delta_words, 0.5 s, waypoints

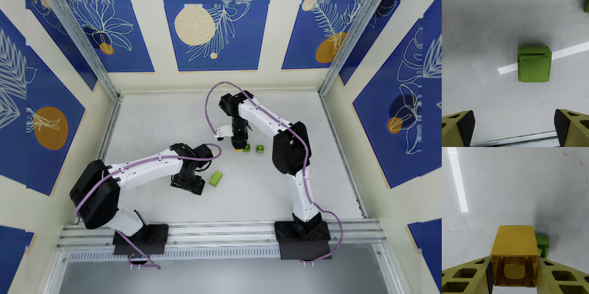R 70 763 467, 5 100 -7, -3 7 100, 30. L -138 783 271, -8 100 -5, 95 6 -31, 63. Camera 851, -1 86 51, 100 1 0

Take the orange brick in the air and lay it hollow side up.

R left 13 down 9 away 18 tipaway 4 cw 2 tipleft 3 close 6 L right 7 down 5 away 3 tipaway 1 ccw 1 tipright 1 open 1
